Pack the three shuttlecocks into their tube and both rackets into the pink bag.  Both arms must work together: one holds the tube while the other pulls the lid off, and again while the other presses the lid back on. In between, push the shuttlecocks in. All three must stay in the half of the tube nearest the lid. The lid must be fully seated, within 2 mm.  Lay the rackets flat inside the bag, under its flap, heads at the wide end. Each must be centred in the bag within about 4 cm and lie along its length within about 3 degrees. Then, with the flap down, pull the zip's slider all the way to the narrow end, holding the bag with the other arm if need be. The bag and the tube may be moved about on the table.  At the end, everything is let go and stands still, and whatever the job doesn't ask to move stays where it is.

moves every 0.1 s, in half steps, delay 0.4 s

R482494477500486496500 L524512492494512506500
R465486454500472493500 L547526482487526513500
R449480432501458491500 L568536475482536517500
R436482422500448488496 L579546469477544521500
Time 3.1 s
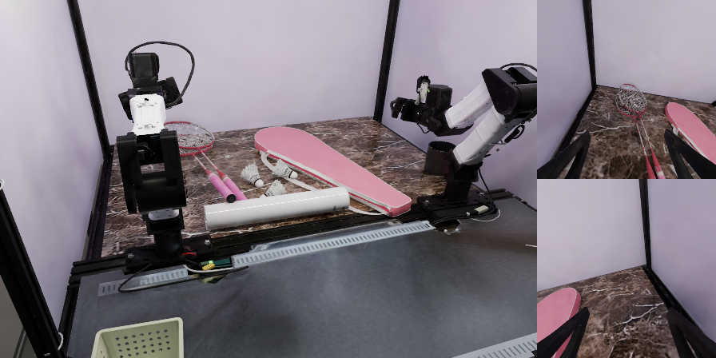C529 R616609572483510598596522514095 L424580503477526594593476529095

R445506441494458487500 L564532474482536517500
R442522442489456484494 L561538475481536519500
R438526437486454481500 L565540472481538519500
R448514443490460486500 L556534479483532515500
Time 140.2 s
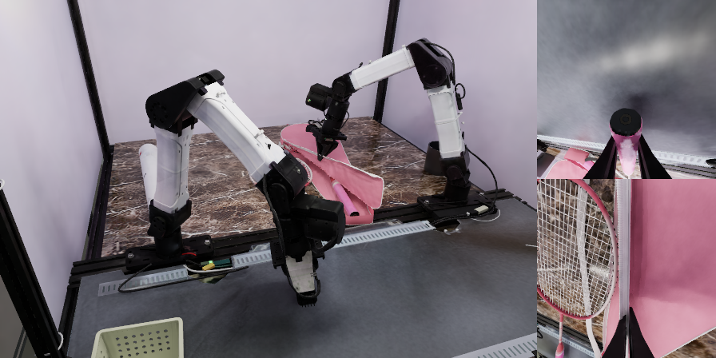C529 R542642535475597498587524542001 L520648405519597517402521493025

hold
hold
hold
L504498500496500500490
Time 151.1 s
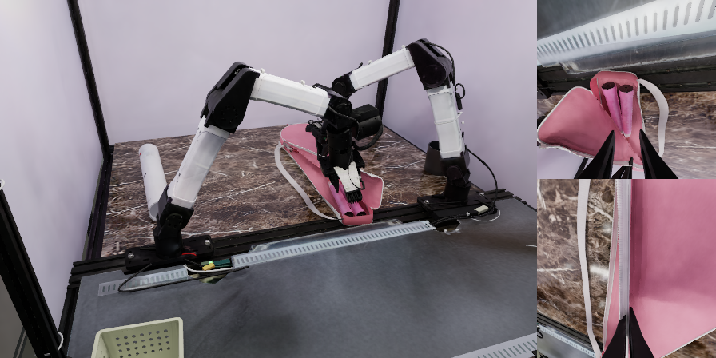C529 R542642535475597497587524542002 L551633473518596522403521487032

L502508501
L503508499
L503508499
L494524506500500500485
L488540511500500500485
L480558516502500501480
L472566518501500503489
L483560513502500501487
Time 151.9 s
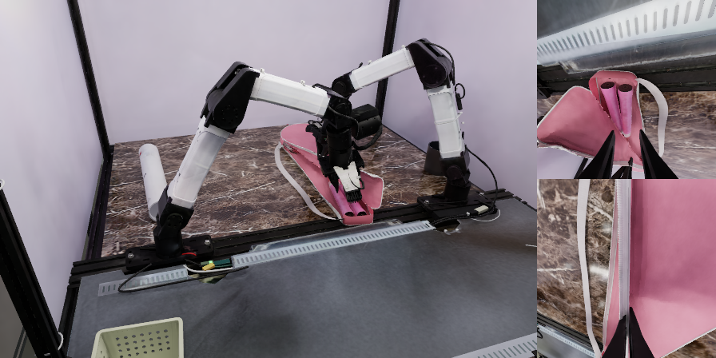C529 R542642535475597497587524542002 L551633473518596522403521487029

L492554509501502498495
L498554503
L497562501
L501556498
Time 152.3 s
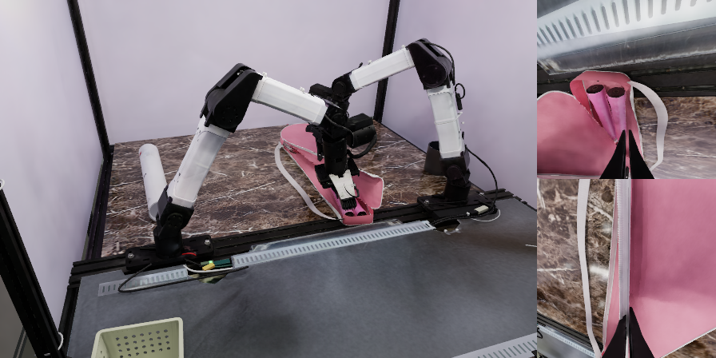C529 R542642535475597497587524542002 L548641475517596522403520487002

L507544497
L513528499
L515516498
L523506498
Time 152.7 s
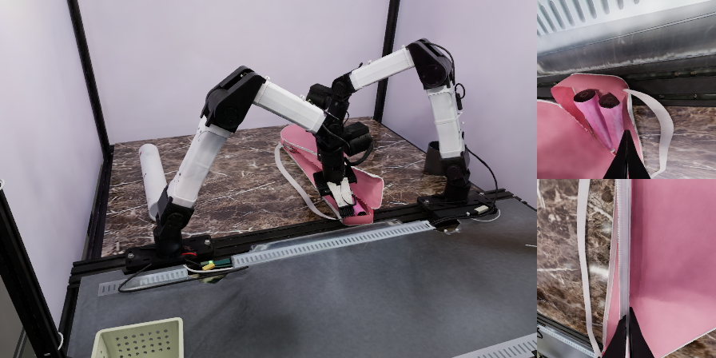C529 R542642535475597497587524542002 L549647476519596523403522488000

L527498498
L519496496
L511496493
L501480491500500500514
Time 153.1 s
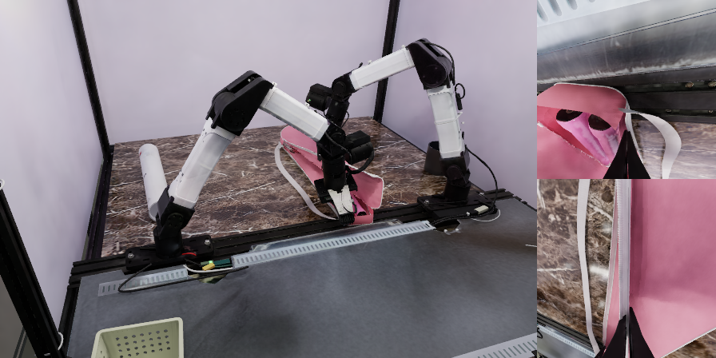C529 R542642535475597497587524542002 L550652477517596522403520488000

L495464490500500500505
L490436489500500500511
R496498500 L489406491502500497505
R496498500 L485388490502500497519
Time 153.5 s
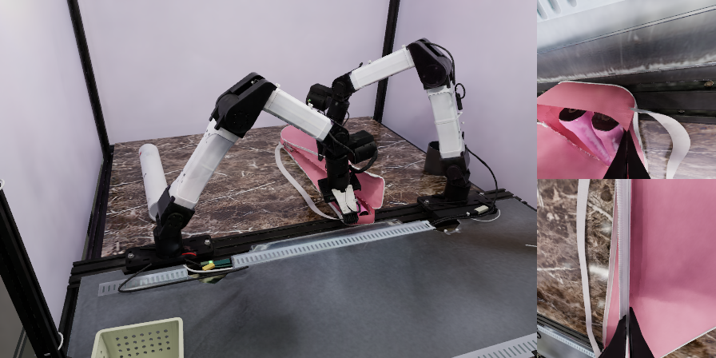C529 R543642535475597498587523543002 L552652477518596522403521488000

L482378491502500497512
L485402490502500497508
L483436489
L481466488
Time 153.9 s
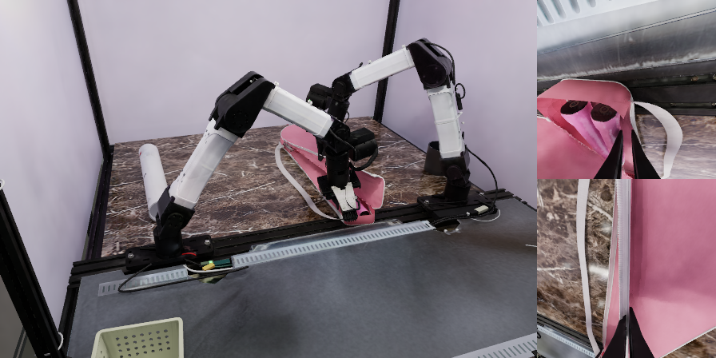C529 R543642535475597498587523543001 L551649477516596522403519488014

L483478489
L489476491
L491476492
L493476493
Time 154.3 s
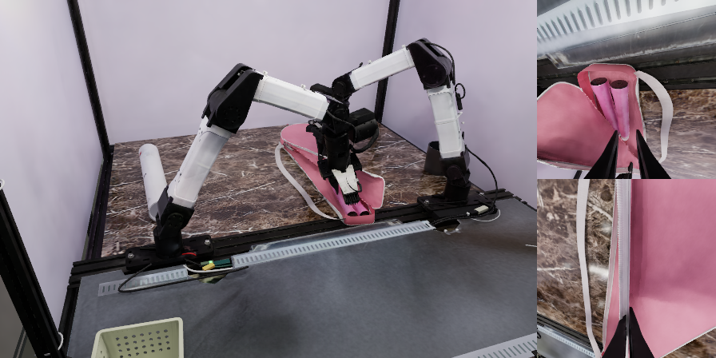C529 R543642535475597498587523543001 L551638477518596522403521488023

L496478495
L498486496
hold
L498506499
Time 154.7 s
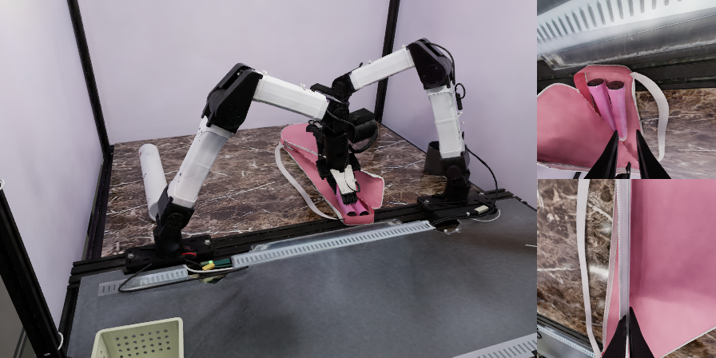C529 R543642535475597498588523542001 L549637477517596522403520488023

L500508500
L500508500
L500508500
L501508498
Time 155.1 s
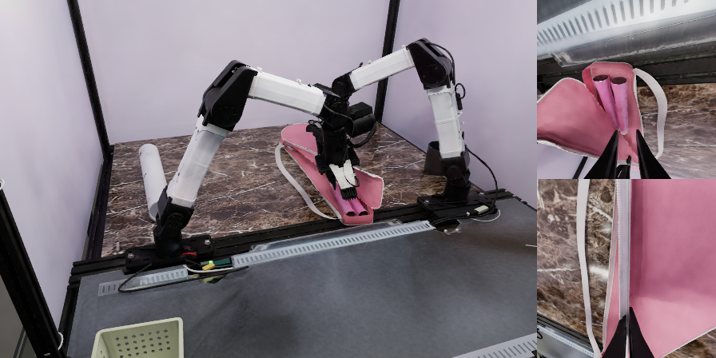C529 R542642535475597498588524542001 L549634476518596522403521488023

L501508498
L501508498
L501508498
L501508498
L475504510496488495500
L448502522491476487500
L424496534490464482500
L417472549489458472500
L450460549495464471500
R500500500500500500514 L454464542493466470500
R500500500500500500513 L453476537490466470500
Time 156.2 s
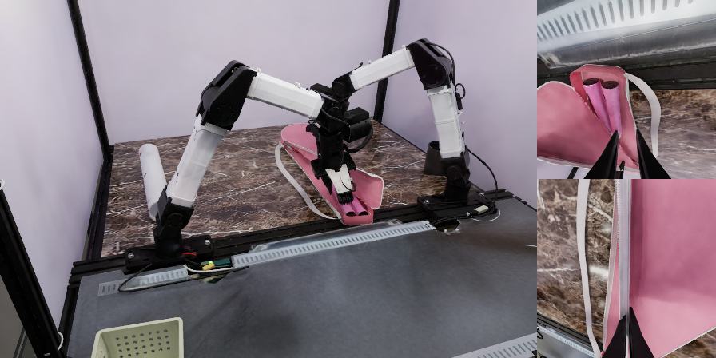C529 R542642535475597498588524542001 L544638476515597521403519483023

R500500500500500500511 L454490528491472477500
R503502502 L443482537490466475500
R505504503 L445476541492464471500
R505504503 L454482532493470474500
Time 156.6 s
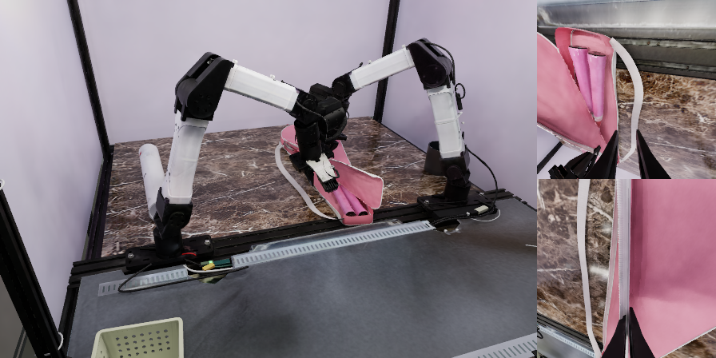C529 R542642535474597497587524542007 L533634482521595521411527465023

R497498498505502492507 L448480538493468474500
R490492494509504486507 L450480542492466471500
R491492492507504485505 L460486534492472476500
R492504486504506483506 L455482545490468475500
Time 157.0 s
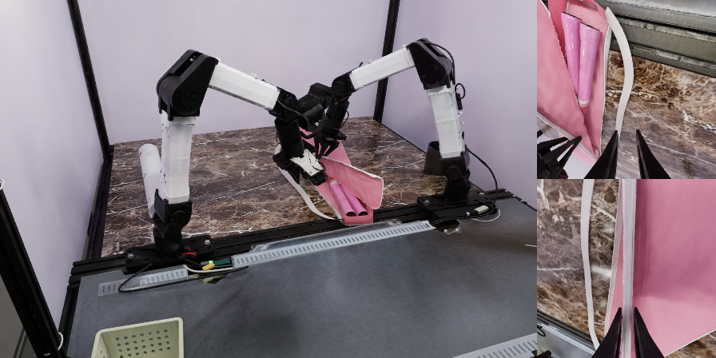C529 R542641534474596497587525542013 L522633487524595521420532449023

R501520484498508480506 L456480550492466471500
R507530488497508479500 L465486540492474476500
R501534487497506482507 L462486549492470476500
R498536485496504483507 L468484558492468471500
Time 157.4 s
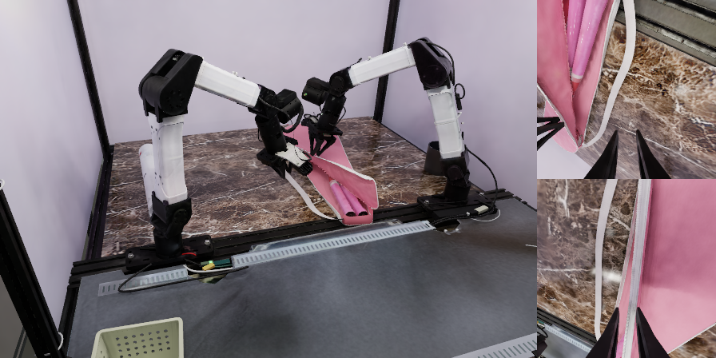C529 R537636534472596501586525544020 L513632492529593522433536435023

R501536487495504485500 L476486549494474475500
R495536485495504490500 L473486561494470475500
R492540483494504491500 L480488565493468474500
R494540487494504491500 L486490555493474477500
